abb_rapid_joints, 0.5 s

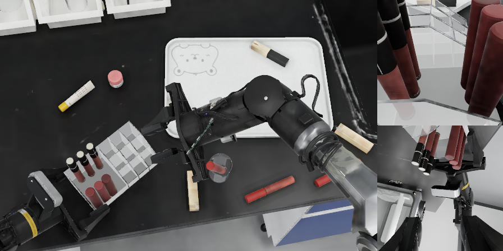R joints 24 100 -77 59 60 75, 305 12 231, 5 81 -58, -95 -13 -27, 32. L joints 10 118 -28 73 -63 -9, 312 167 27, 47 -78 -41, -85 -52 1, 93. Camera 0 8 968, 41 -7 -91, -17 -99 0
T_ROB_R: MoveAbsJ [23.6,99.8,-77.3,59.1,59.7,74.8], vmax, fine, tool0;
T_ROB_R: g_MoveTo 32.4;
T_ROB_L: MoveAbsJ [10.1,118.4,-28.5,72.5,-62.7,-8.8], vmax, fine, tool0;
T_ROB_L: g_MoveTo 93.1;

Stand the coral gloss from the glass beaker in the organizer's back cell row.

T_ROB_R: MoveAbsJ [17.9,84.9,-62.8,48.3,50.4,79.4], vmax, fine, tool0;
T_ROB_R: g_MoveTo 32.3;
T_ROB_L: g_MoveTo 82.9;
